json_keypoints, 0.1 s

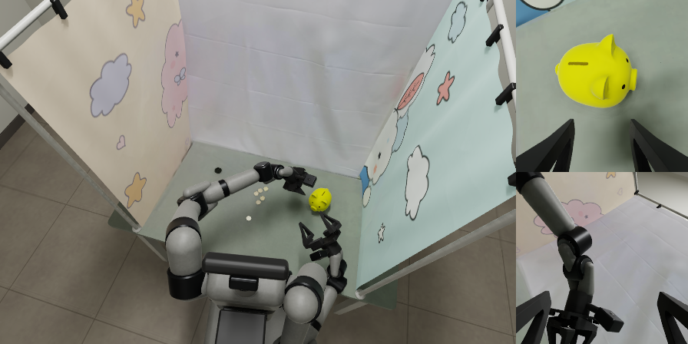R 244 -195 282, 67 64 37, 18 -63 75, 89. L 444 -197 132, -10 -65 -75, -90 38 -21, 44. Camera -147 -32 1242, 51 3 -86, 8 -100 1
{"right": {"points": [163.6, -271.5, 237.7, 234.3, -160.3, 241.1, 254.4, -229.1, 323.3]}, "left": {"points": [455.5, -118.9, 222.2, 414.8, -184.5, 124.9, 472.5, -209.1, 138.5]}}

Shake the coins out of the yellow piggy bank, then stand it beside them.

{"right": {"points": [163.7, -271.5, 237.7, 234.3, -160.2, 241.2, 254.3, -229.0, 323.4]}, "left": {"points": [456.9, -121.8, 218.1, 416.3, -187.5, 121.0, 473.1, -211.9, 134.3]}}
